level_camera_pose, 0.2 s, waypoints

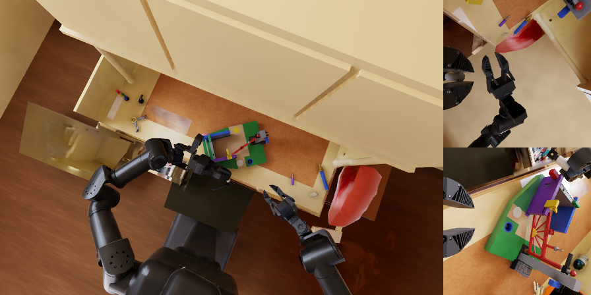R 217 993 -78, -40 71 58, 75 -10 65, 28. L 29 938 -12, 92 -1 -40, -24 -81 -53, 13. Camera 1126, 0 99 12, 100 0 0
R554748231460571558575490565028 L507734247592499460476419447013

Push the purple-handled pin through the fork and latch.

R558749231464573558579491561029 L507734247592499460476419447000
